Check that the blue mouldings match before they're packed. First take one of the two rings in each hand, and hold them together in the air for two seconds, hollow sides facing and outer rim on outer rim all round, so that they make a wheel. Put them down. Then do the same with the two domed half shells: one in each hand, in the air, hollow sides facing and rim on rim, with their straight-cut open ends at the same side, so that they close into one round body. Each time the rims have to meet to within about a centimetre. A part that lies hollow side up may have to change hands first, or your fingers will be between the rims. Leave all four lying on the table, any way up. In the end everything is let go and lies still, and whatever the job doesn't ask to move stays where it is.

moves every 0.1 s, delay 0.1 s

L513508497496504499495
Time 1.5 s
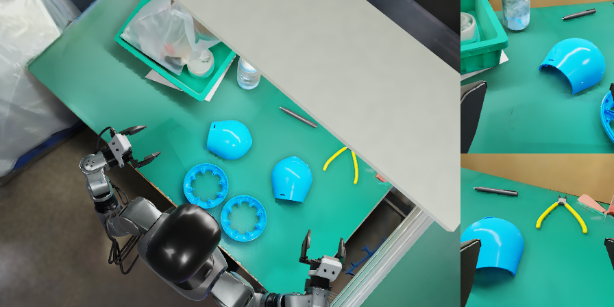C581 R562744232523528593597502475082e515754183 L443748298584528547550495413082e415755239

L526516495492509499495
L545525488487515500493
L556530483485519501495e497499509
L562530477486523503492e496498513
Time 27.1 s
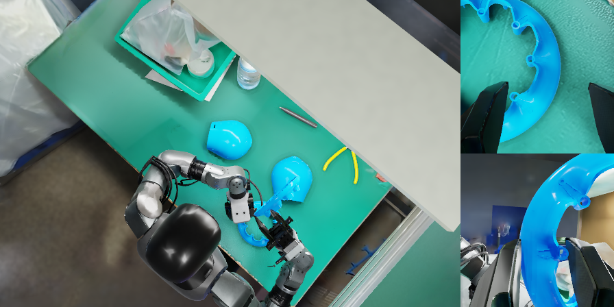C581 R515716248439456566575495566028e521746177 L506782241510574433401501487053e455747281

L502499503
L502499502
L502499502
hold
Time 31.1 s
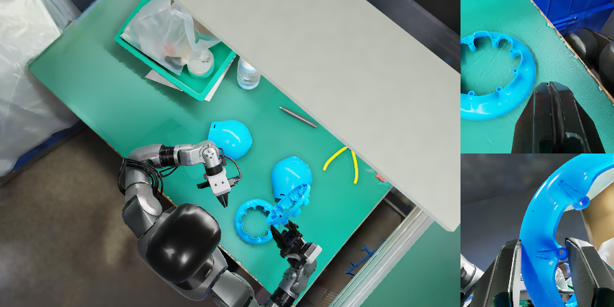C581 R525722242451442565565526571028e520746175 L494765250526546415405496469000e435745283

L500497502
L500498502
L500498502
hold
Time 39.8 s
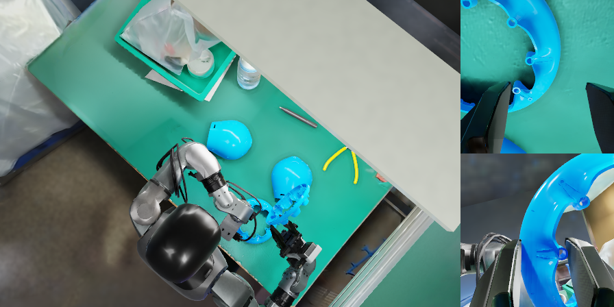C581 R525722242451442565564526572028e520746175 L505779248499600500418500558049e475724283

hold
L501513498
L501526497500500501500
L500530498
L500526500
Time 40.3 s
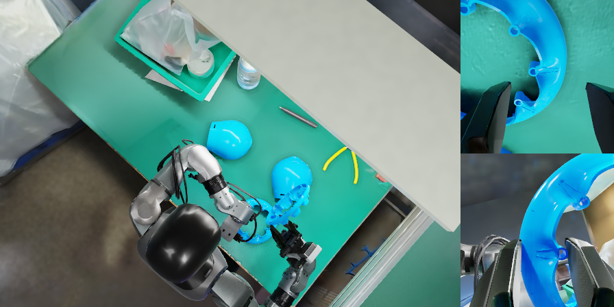C581 R525722242451442565564526572028e520746175 L506784247499600499418500558049e475727281

L500518501
L500512500
L499506500
L499503500
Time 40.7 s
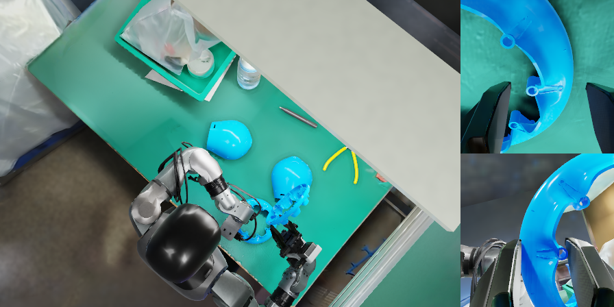C581 R525722242451442565564526572028e520746175 L506790248499600500418499557049e475730280

L498502499499501501460
L498502499499500501460
L498501498499500501465
L498501499500500501473
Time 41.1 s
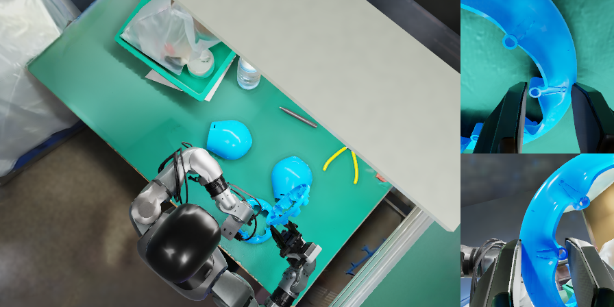C581 R525722242451442565564526572028e520746175 L506790248500600500418500558028e475730280

L498501499500500501473
L498501499500500500473
L498501499
L498501498
L498501499
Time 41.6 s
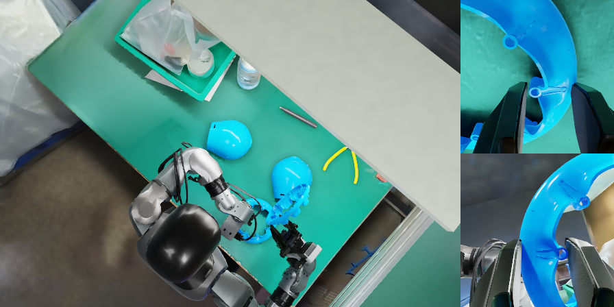C581 R525722242451442565564526572028e520746175 L506790248500600500418500557028e475730280

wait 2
L498501499
L498501499
L498501499
L498499499
L498498499
L499496499
L500495500
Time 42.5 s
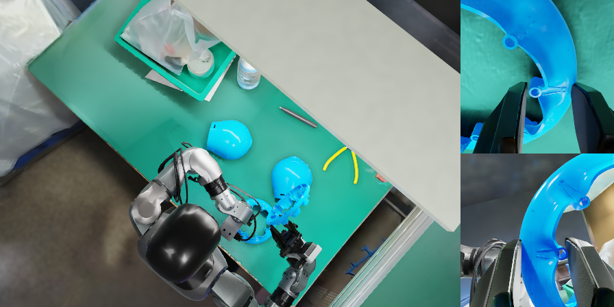C581 R525722242451442565564526572028e520746175 L506790247500600500418500558028e475730280

L501493500
L503491501
L504492501
L504495502
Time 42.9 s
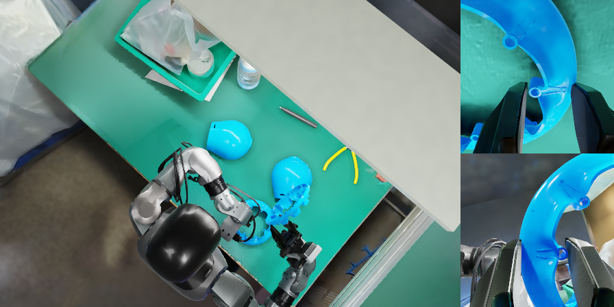C581 R525722242451442565564526572028e520746175 L505789247499600500419499559028e475730280

L503496501
L503496502
L503496502
L504497502
L503498501
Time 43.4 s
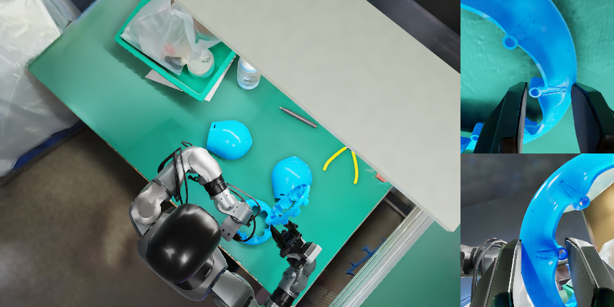C581 R525722242451442565564526572028e520746175 L505788247499600500419499558028e475729280

L502499500
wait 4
L500494500
L499488501
L494480502496500500490
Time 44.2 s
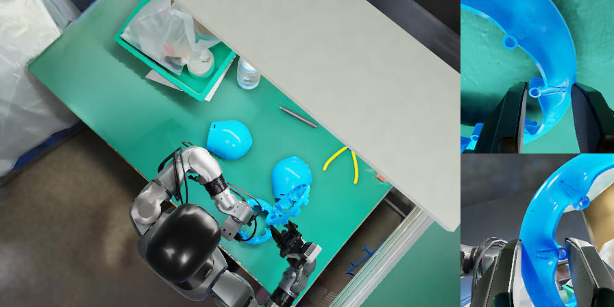C581 R525722242451442565564526572028e520746175 L506788248500600500418500558028e475729280

L490476505493498500490
R505496495498500508490 L483475509486497499490
R510492489495500515490 L479476509481497498490e457487527
R518501478493500527490 L479475509475495496490e447490525
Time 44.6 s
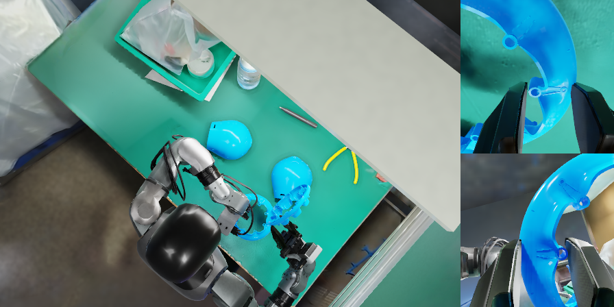C581 R526722241455440566563531571028e519745173 L502779252501600491415505553028e467725287

R522512470493501535490 L481474505471495494490
R521523471495502532490 L491468502467493491490
R518528475498502525490 L501462499465492488490
R510519486499501514490e487508501 L518455497464489484490
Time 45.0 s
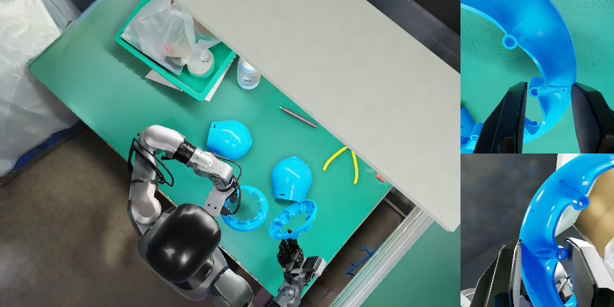C581 R532726233476435572549556567028e513742167 L496772256508593463412524540028e450722293

R504511494499501507490e490508503 L529450495464487481490
R500503498 L541447492466485479490
L548446492468484479490e506518497
L545455492475486482490e512518496
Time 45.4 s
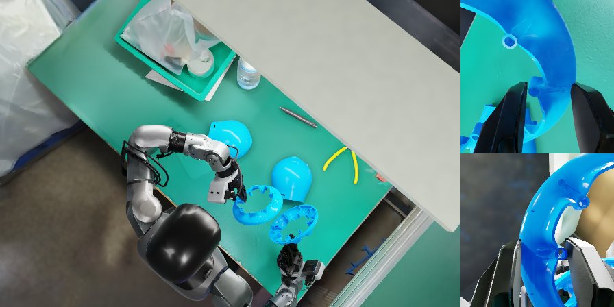C581 R534730230485432572543561566028e510744168 L507755254537562430417556506028e444724293

L539464494481488485490
L523479499490492492490
Re497503502 L510491500495496497490
Re497504502 L502497501
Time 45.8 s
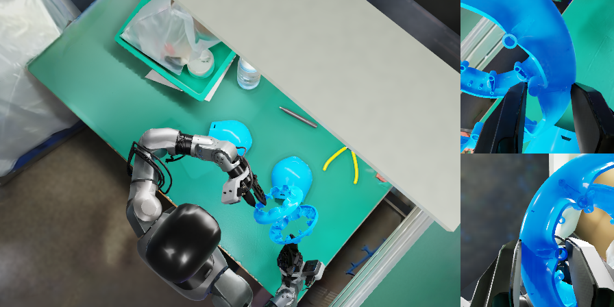C581 R534730230485432572543561566028e510744168 L519744251553540425427567485028e448729292

L500498500
hold
L500498500
hold
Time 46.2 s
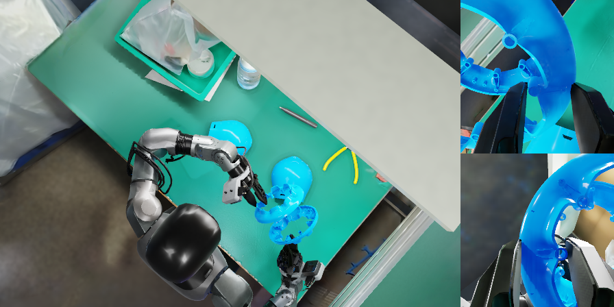C581 R535731230485433573543562566028e509745168 L519744252554540426428567483028e448729292

hold
hold
hold
R494496507 L506504493
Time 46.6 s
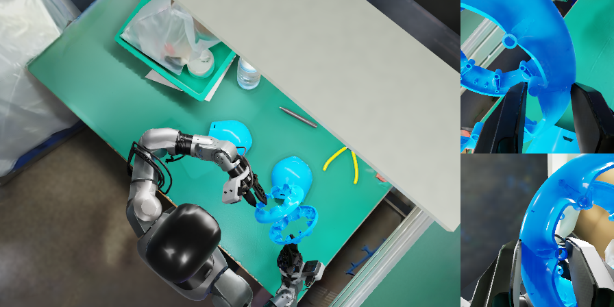C581 R535731230485433573543562566028e509745168 L519743252554539425428567483028e448729292

R488493514 L512507486
R486491516 L513510484
R487493514 L511510488
R491495510 L507508492
